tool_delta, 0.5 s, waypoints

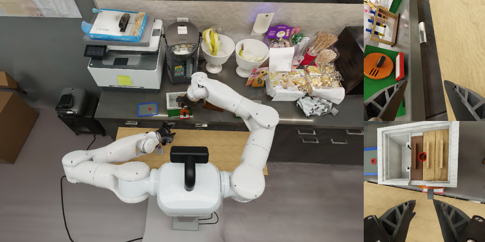R 12 969 629, -25 95 16, 97 24 10, 25. L -58 1086 554, 58 56 59, -11 77 -62, 55. Camera 1101, -1 87 49, 100 1 0

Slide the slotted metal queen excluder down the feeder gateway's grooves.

R500500500500500500501 L477517485475518571492
